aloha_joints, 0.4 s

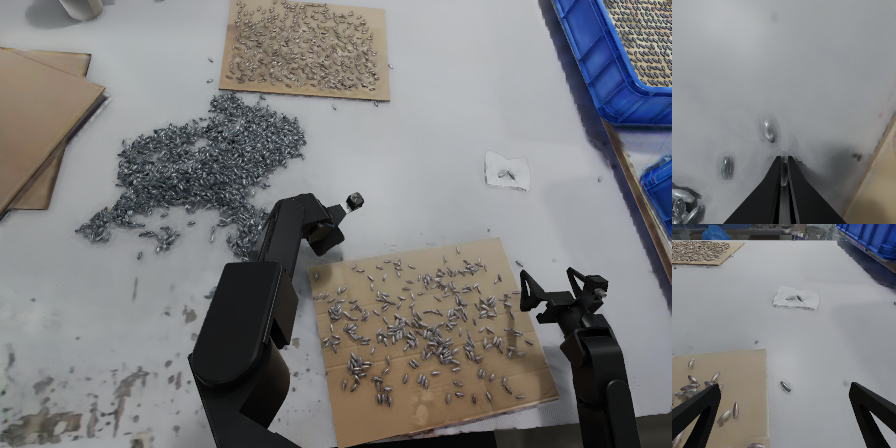R joints 4 5 -2 -106 -5 0 33, 444 -234 92, 94 0 -35, 0 -100 1, 99. L joints 61 -24 -75 37 52 -46 -46, 576 204 13, 13 -25 -96, -88 -47 0, 5. Camera 259 284 820, 39 -12 -91, -8 -99 10
[1.071, -0.412, -1.316, 0.645, 0.902, -0.795, -0.799, 0.05, 0.071, 0.090, -0.034, -1.848, -0.086, 0.004, 0.568, 0.99]

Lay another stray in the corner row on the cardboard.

[1.091, -0.414, -1.305, 0.641, 0.942, -0.823, -0.849, 0.00, 0.075, 0.092, -0.036, -1.845, -0.089, 0.006, 0.562, 0.99]
